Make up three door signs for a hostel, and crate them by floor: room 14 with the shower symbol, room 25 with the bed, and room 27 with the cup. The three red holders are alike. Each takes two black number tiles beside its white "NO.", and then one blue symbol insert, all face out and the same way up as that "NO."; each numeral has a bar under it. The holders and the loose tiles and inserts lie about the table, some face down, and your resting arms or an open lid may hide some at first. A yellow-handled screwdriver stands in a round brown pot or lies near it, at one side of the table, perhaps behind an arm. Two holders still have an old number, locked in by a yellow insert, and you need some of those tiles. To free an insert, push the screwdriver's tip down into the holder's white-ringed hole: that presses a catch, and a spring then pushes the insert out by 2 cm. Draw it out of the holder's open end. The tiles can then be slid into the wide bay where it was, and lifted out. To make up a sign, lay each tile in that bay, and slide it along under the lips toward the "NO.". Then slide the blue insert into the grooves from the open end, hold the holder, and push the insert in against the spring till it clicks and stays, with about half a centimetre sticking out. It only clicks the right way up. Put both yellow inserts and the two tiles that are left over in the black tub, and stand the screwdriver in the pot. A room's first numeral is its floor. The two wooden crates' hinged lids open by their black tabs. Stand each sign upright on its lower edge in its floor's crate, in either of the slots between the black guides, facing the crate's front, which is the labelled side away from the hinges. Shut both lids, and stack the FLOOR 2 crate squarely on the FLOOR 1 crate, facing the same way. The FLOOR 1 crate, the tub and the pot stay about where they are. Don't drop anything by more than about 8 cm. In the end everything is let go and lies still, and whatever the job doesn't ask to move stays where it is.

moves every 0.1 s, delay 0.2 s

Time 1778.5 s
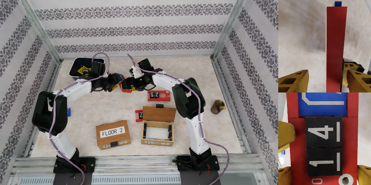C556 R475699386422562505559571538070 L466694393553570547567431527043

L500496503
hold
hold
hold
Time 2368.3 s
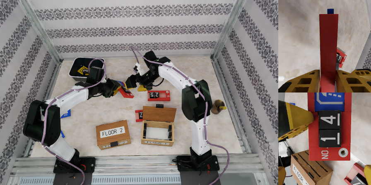C556 R486684375429569489562570535090 L468691382557568546555427541016

R505510498499501496500 L499502500
R504507499499501497500
R502504500
hold
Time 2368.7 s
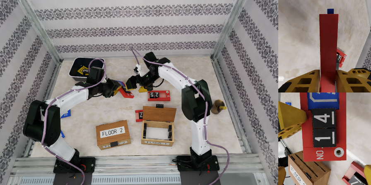C556 R487687374431571489565568534090 L468691382557568546554427541016

hold
hold
R493503502500500502500
R485506504501500503500
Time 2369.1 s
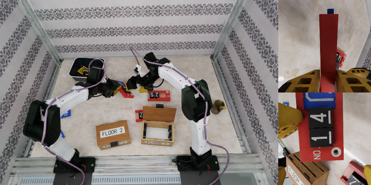C556 R487687374431572489566568534090 L468691382557568546554427541016

R481510503501499503500
R481514502
R484518501
R488522502
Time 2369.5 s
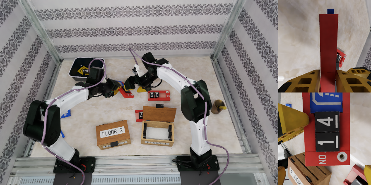C556 R484687374430571490564568536090 L468691382557568546554427541016

R492522503497500500500
R493523503497500500500
R493524502496500499500
R492527500496499499500
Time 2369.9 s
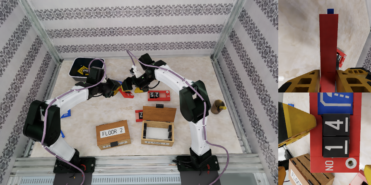C556 R481687374429570491563569537090 L468691382557568546554427541016

R492528499495499498500
R493526500496499498500
R496524501496500498500
R497521502497500499500
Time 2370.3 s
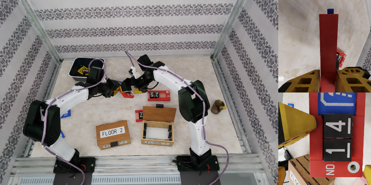C556 R479689373429570490563569537090 L468691382557568546554427541016

R498521503497500499500
R498520503497500499500
R498519503497500499500
R499517502497500499500
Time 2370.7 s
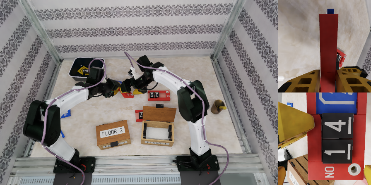C556 R479690373429570490563569536090 L468691382557568546554427541016

R499512501
R500505500
hold
R500498500
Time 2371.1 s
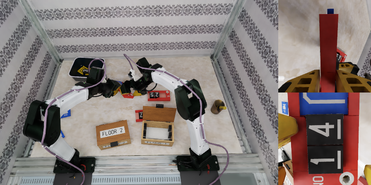C556 R479695373430571488564569534090 L468691382557568545555427541016

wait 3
R500498499
R500498499
R500498500
R500497500
R500497500
R500498500500500500469
R500498500500500500469
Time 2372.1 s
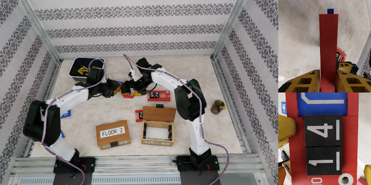C556 R479695374430570488564569534090 L468691382557568545555427541016

R500498500500500500484
R500498500500500500491
R500498500500500500490
R500498500500500500490
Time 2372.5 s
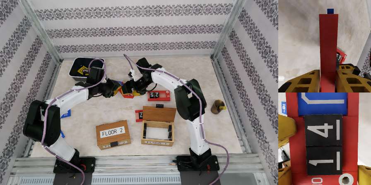C556 R479695374430570488564569535070 L468691382557568545555427541016

R500498500
R500498500
R500498500 L500500500500500500522
R500498500 L500500500500500500522
R500498500 L500500500500500500517
R499497501
R499497502
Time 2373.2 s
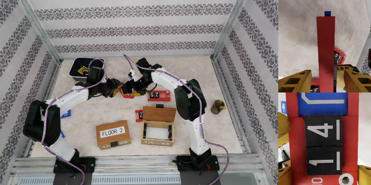C556 R479695373430571487564569534070 L468691382557568546554427541036

R499497502
R499497502 L493499492497500501500
R499497502 L486497485495501502500
R499497502 L478487478495500502500
R499497502 L474479474496501502500
R499497502 L475474475498501502500
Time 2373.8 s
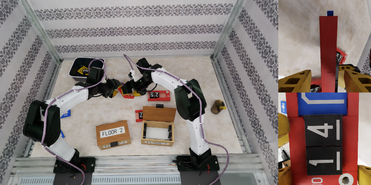C556 R479695373430571487564569534070 L466691380556570544555428543037

R499498501 L483484478497502502500
R499498501 L488489485497502502508
L490489492499501501508
L490484497502500501500
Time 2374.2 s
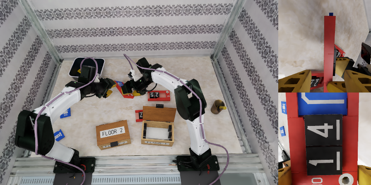C556 R479695373430571487564569534070 L461684377555570546554428544038

L493481498503500500500
L498485498503501500500
L501490499
L502495499
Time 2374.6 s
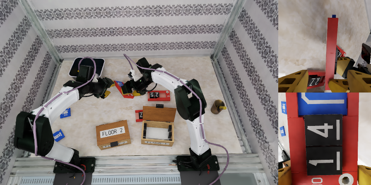C556 R479695373430571487564569534070 L459683377554570546554429545044

L504497500501502501500
L505499502
L505499503
L505499503
L504499503
L503498503
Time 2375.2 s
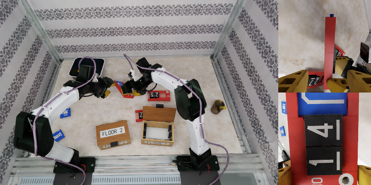C556 R479695373430571488564569534070 L459683377555570546554429545044

L502497503
L502498503
L500499502
hold
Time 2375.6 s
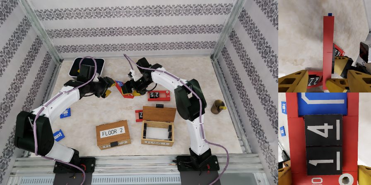C556 R479695373430571488564569534070 L460682377555570546554428544044

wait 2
L505503505503500499500
L511506511504500498500
L514512511503500498500
L512517508
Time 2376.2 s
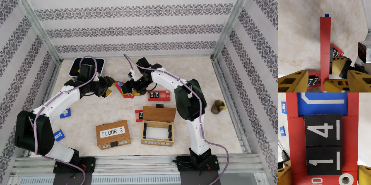C556 R479695373430571488564569534070 L462682379556568547554427541044

L509517504499499498500
L506517502
L503516499497499499500
L502518497496498500500
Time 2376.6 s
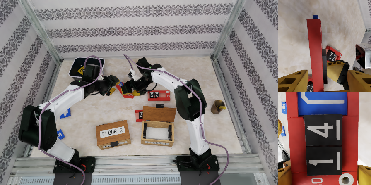C556 R479695373430571488564569534070 L466684382557566549554425537044

L501519495495498500500
L502520495495499500500
L501521495494499500500
L500521495494498501500
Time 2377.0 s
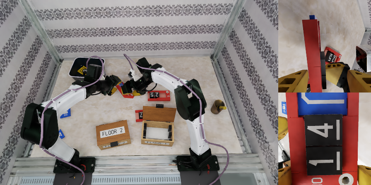C556 R479695373430571488564569534070 L468685383558566548554425537044

L500517494495498500500
L499515494495498500500
L498513494496498500500
L497513494496498500500
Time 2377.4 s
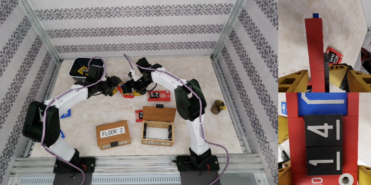C556 R479695374430571488564569534070 L468687383558567547555426538044

L497513494496498500500
L497513494495498500500
L497512494496499500500
L498508496497499500500
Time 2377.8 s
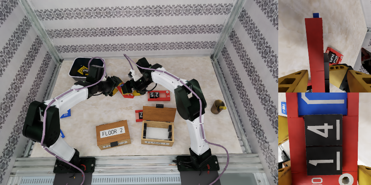C556 R479695374430571488564569534070 L468689383557567547554426539044

L499505497
hold
hold
hold
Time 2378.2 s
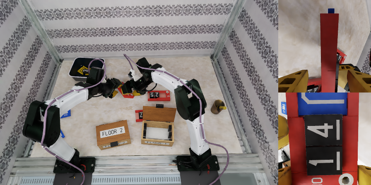C556 R479695374430571488564569534070 L468691382557568546554427542044

L499500500500500500464
L500500500500500500464
L500500500500500500481
L499500500500500500493
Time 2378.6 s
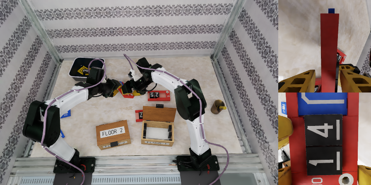C556 R479695374430571488564569534070 L468691382557568546554427542016

L499500500500500500493
L499500500500500500493
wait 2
R500500500500500500522
R500500500500500500522
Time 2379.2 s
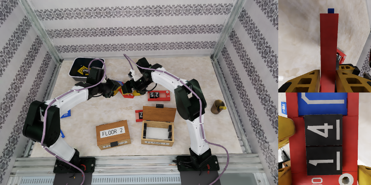C556 R479695374430571488564569534070 L468691382557568546554427542016

R501501500500500500515
R503504498 L501496501
R504505498498501498500 L502495502
R504505497498501497500 L502495502
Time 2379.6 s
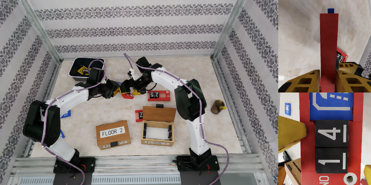C556 R478694374429569488562570536091 L467692381556569545554428543016

R513501496497500497500 L501495502
R521497493495499496500 L501495502
R529489495495500496500 L501495502
R532480497496500496500 L502495501
R530474500498501498500 L501495502
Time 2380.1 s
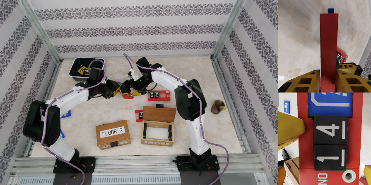C556 R480694373430570486563569535091 L467692381556569545554428543016

R523477498 L501495502
R518483497498501499500 L501495502
R515489499498502498500 L502495501
R513493500498502498500 L501496502
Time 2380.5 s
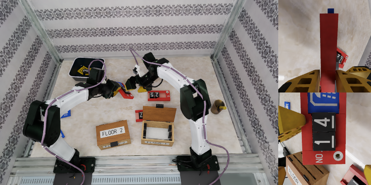C556 R487687375430571488563568536091 L467692381556569545554428543016

R508496499 L501495502
R504498497 L501496502
R501500496 L501496501
R499502496
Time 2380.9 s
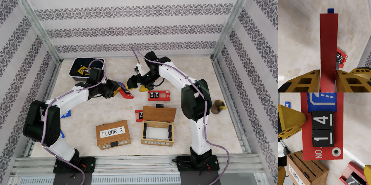C556 R488687375430571488564568535091 L467691382556569546554428543016

R498504496
R497504496
R498505496
R500505496
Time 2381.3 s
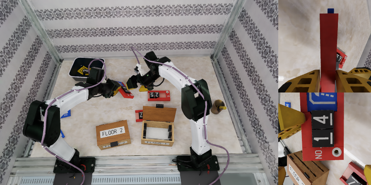C556 R487686375430571489564568536091 L468691382556569546554427542016

R502505497498501498500
R503505497498501498500
R503505497498501498500
R503505497498501498500
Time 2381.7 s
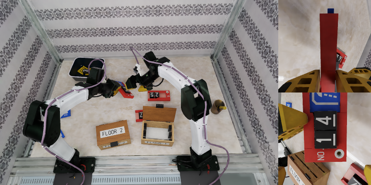C556 R487686375430571489563569536091 L468691382556569546554427542016

R502504497
R502503498
R501501499
hold
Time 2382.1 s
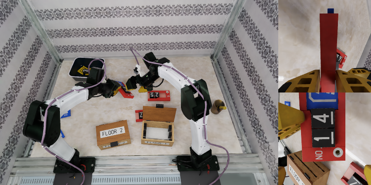C556 R487688374431571488564569534091 L468691382556569546554427542016

hold
hold
hold
R493503502500500502500
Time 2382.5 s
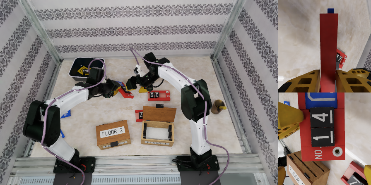C556 R487688374431571488565568534091 L468691382556569546554427542016

R486506505501500503500
R482510504501500504500
R481514503500499503500
R484518502
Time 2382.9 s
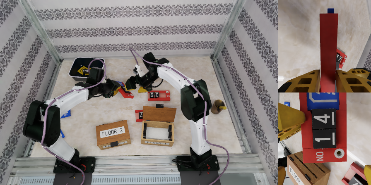C556 R485687375430571489564569535091 L468691382556569546554427542016

R487519503
R491520504
R492523502496500500500
R492525501496500500500
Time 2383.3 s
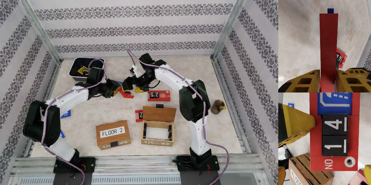C556 R481687374429569490562569537091 L468691382556569546554427542016

R492527500495499499500
R492528499495499499500
R493526501496499499500
R494526502496500499500
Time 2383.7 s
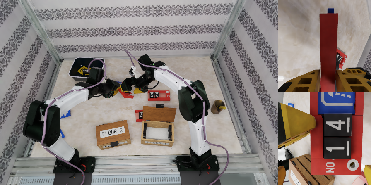C556 R480688373429569489562569537091 L468691382556569546554427542016

R496526503495500498500
R497526503495500498500
R497525503496500498500
R497524503496500499500
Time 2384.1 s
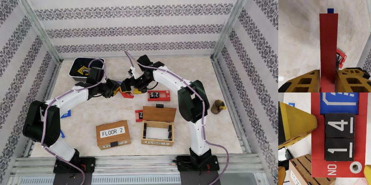C556 R479689373428569489562570537091 L468691382556569546554427542016

R497520503497500499500
R498513501
R499506500
hold
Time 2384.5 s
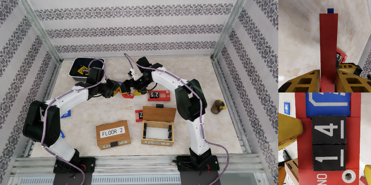C556 R478695374430570487563570534091 L467691381556569546554428542016

hold
hold
hold
R500499499499499500469
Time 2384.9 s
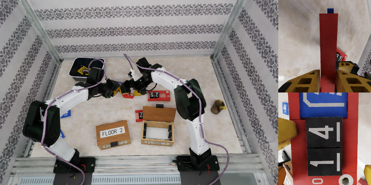C556 R478695374430570488563570534091 L467691381556569546554428542016

R500499499499499500469
R500499499499499500484
R500499499499499500491
R500499499499499500490
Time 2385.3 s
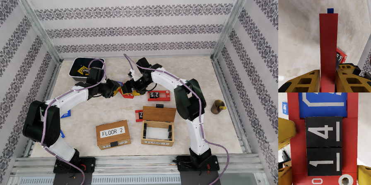C556 R478695374430570488563570534070 L467691381556569546554428542016

R500499499499499500490
hold
hold
L500500501501500500522
L500500501501500500522
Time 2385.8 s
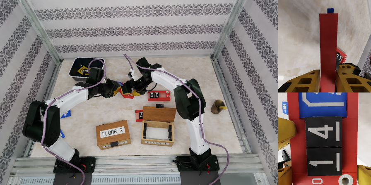C556 R478695374430570487563570534070 L467691381556569546554428543016

R500498499 L500500501501500501515
R499493502 L499504499
R499494502 L499504499
R499494502 L499504499
